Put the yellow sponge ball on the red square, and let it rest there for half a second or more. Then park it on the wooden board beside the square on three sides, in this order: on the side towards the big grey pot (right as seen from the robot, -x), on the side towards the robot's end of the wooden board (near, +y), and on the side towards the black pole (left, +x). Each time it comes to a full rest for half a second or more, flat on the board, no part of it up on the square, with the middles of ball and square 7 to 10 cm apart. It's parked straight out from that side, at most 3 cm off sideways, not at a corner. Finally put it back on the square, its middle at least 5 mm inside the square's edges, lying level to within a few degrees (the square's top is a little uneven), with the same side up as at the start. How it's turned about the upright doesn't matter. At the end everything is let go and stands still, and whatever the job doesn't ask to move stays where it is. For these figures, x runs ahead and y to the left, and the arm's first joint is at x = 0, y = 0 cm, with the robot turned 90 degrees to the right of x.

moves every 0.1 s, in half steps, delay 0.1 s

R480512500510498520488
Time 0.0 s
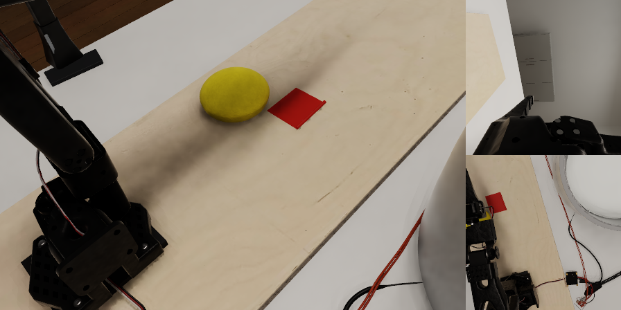C549 R523528348577511562486599500115

R464518498521498539488
R440538497528498562491
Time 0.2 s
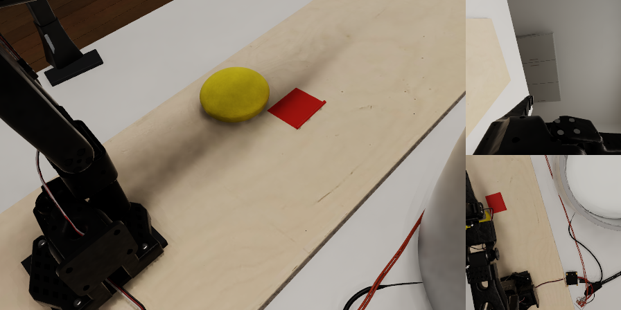C549 R521530348576515563476597505109

R425554496530500576500
R416564494531506589500
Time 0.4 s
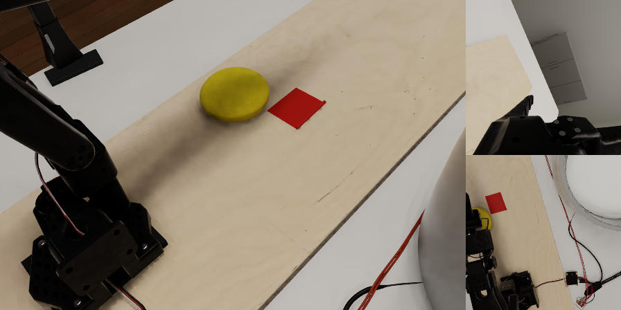C549 R514535348570527566452586516104

R414570495528514595500
R416574494523522595500
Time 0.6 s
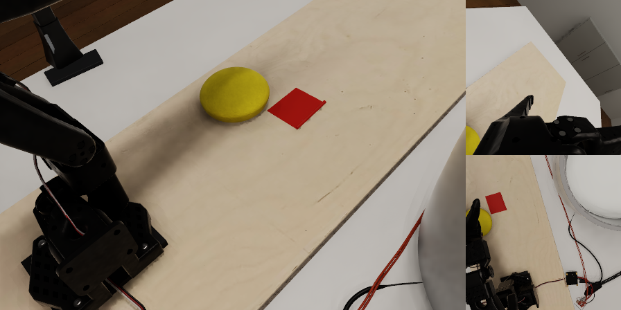C549 R505542347560543567426562527103

R422578491514530597500
R432576491506536588500
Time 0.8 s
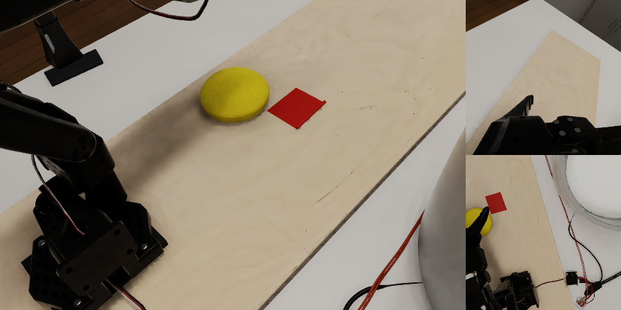C549 R497550346548558566412529539103

R442576494501540578500
R455570496497538563500
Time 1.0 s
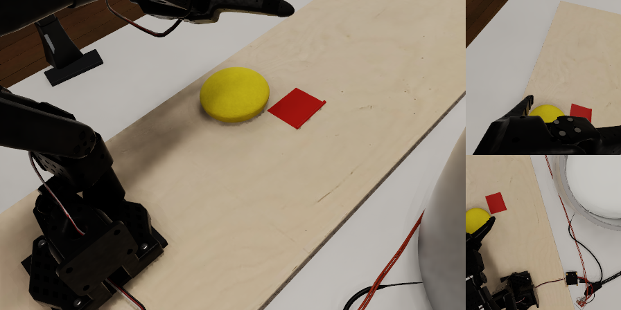C549 R490558346538569562415500552103

R464568495491534548500
R480550497494520528500
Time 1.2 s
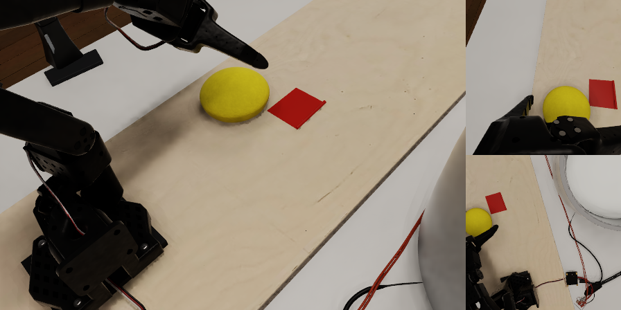C549 R485565345529578555425484564103

R491532498497508510500
R498516499499504504500
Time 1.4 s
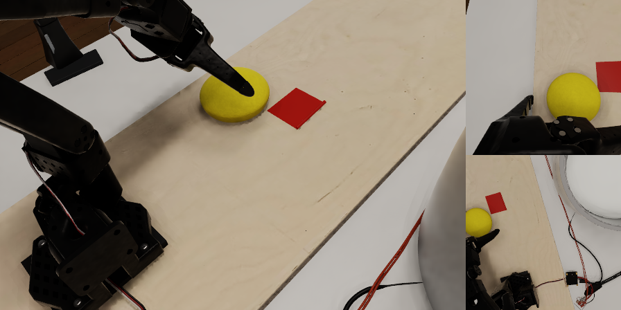C549 R483570345526582552430479568103

R500504500
hold
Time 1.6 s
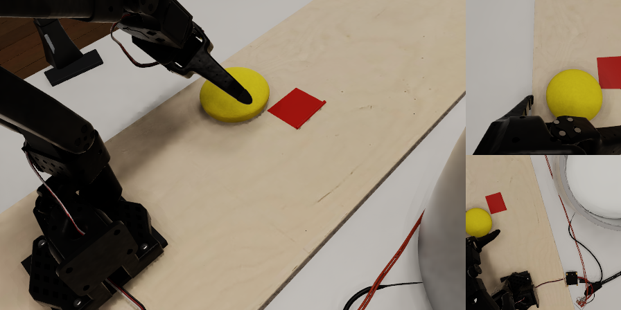C549 R483571345525583551430479569103

hold
R503506502
R505510504
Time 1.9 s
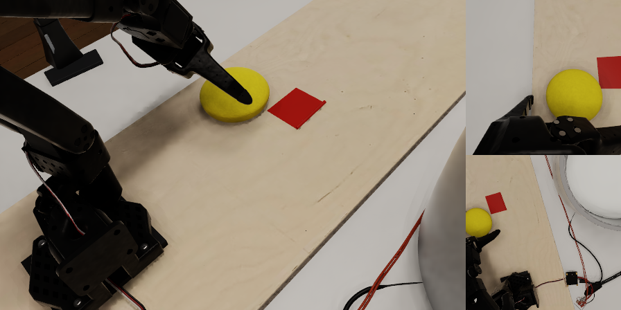C549 R483572345525582551430479569103

R503512502
R503514502
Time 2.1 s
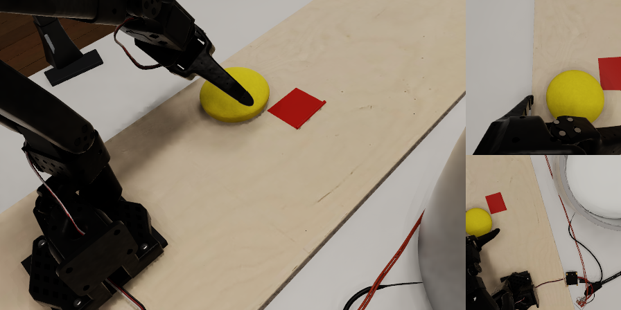C549 R483573345525582551430479569103

R504516501500502500500
R504516501
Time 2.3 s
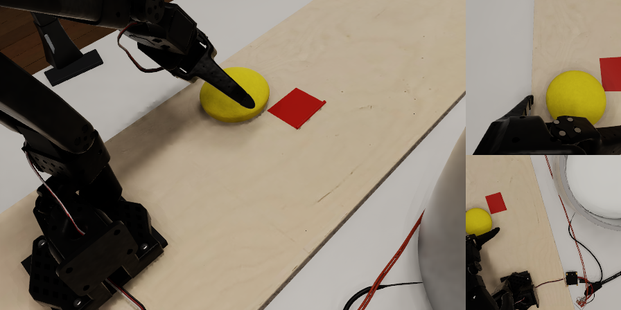C549 R484574346525582551430478569103

R504514501
R504514501502504501500
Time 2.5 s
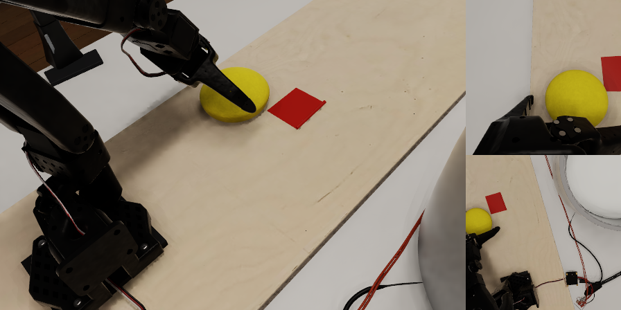C549 R484576346525582551430479569103

R506514502
R506516499
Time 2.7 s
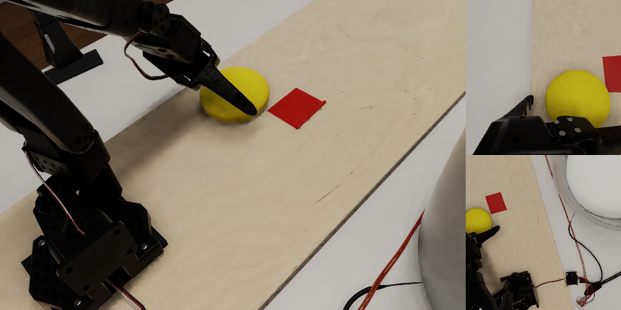C549 R484577347525582551431478569103

R506514502
R506514502
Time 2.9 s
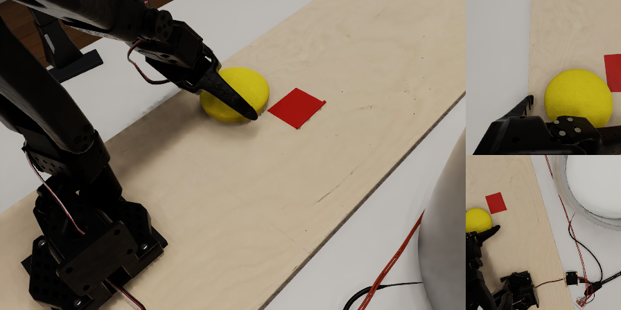C549 R484579347525582551431478569103

R505508504
R500500500500500500500
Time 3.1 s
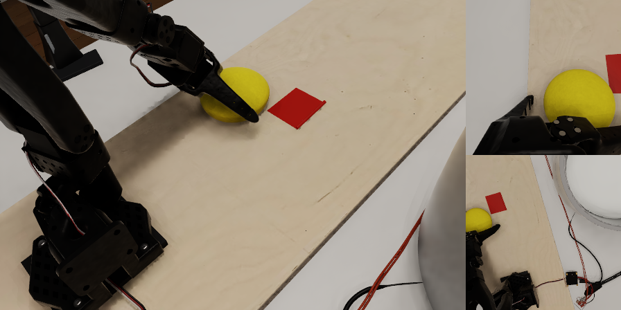C549 R484579347526581552431478569103

R500500500
hold
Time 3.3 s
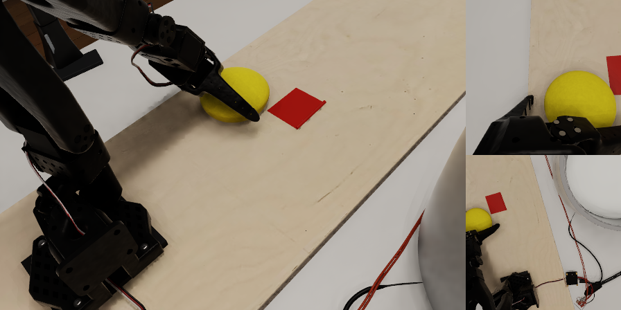C549 R484579348526581552431478569103

hold
R512494494499506502488
R521486489497510500488
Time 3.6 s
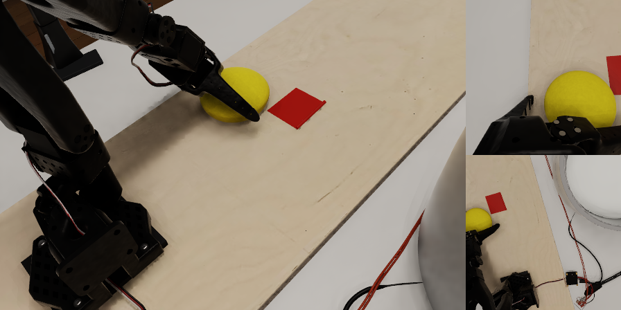C549 R484579347526581552431478569102

R520486487498510499475
R518488489501510498481
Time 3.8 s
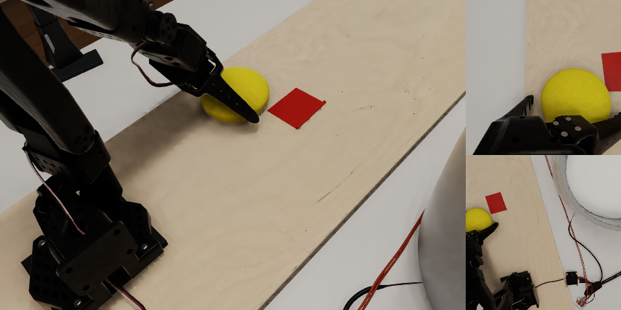C549 R485579346526583549433479571090

R513490493503508500465
R512492494501506498474
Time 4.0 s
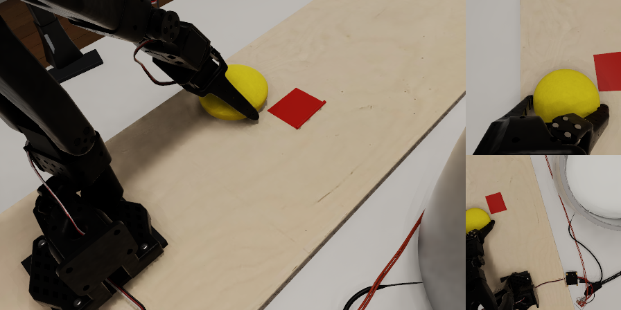C549 R487578345527583549435478573073

R514480495501506498483
R516468495501508498486
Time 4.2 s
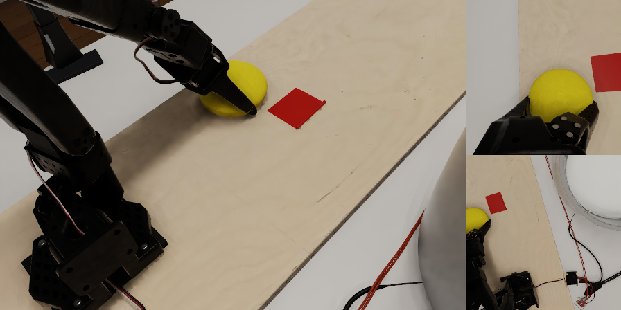C549 R487578344527583548436479574066

R539460495504518498485
R559458492505526496486
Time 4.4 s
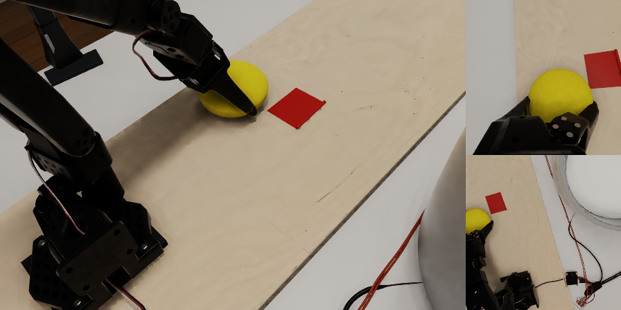C549 R490575343529584545440479577066

R568476487504528495490
R569496485502528497490
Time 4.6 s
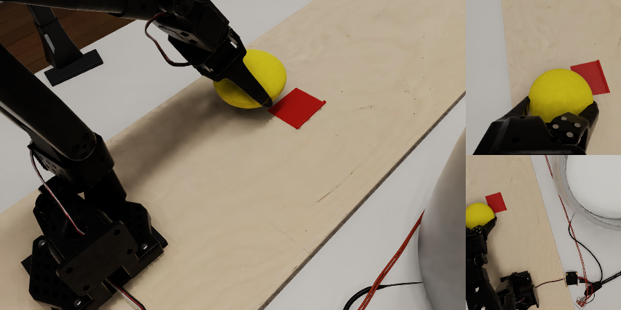C549 R494572342533583544446479581066

R563514483501526498490
R557520485501522498490
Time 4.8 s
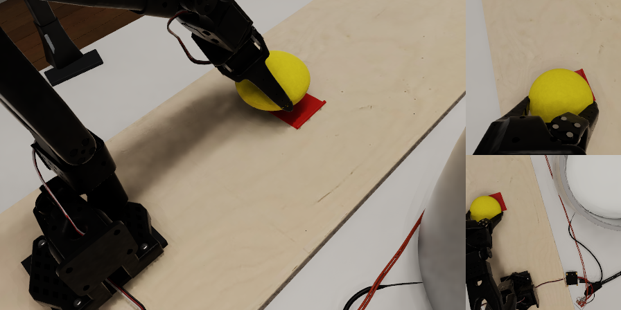C549 R500573341537584540454479586066

R536518492502514497490
R518512499502506497490
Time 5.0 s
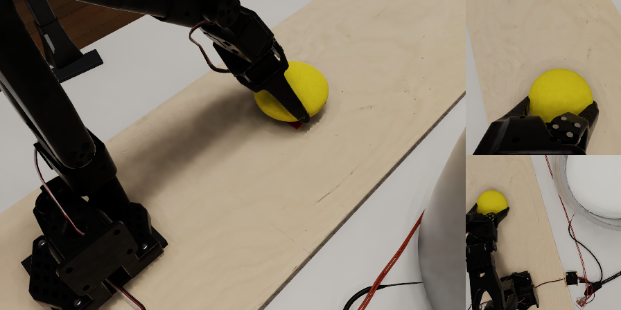C549 R505576339539584538459479589066

R504504511502498497530
R500496520502492497530
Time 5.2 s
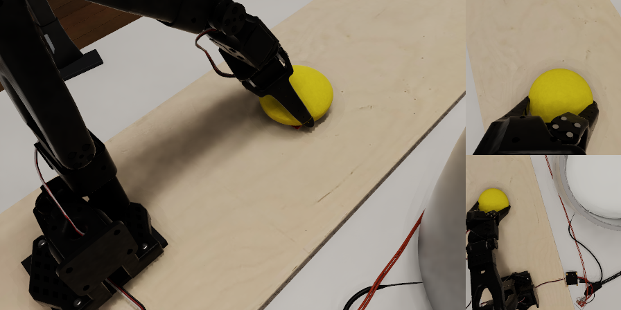C549 R505577340539584538459479589069

R498494519501494498523
R499492514501496498507
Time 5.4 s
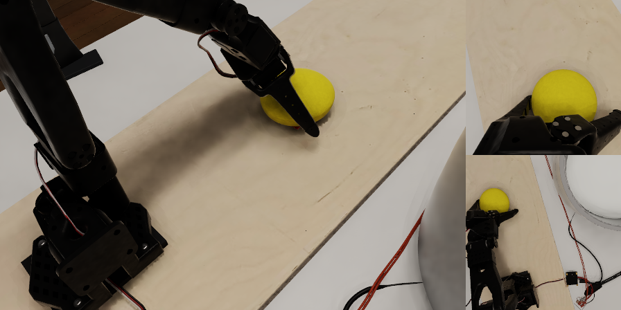C549 R506577341540583539459479589092

R500494507
R502496504
